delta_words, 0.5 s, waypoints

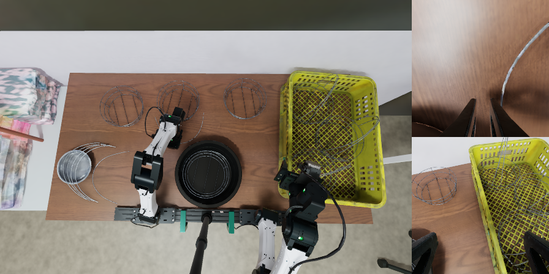R 316 762 60, 25 57 78, 95 0 -30, 90. L -169 1072 201, -10 97 -20, 19 22 96, 14. Camera 1102, -1 98 22, 100 1 0

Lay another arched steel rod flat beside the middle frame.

R away 1 tipaway 0 open 1 L left 70 up 104 away 10 tipaway 4 cw 21 tipright 6 open 7
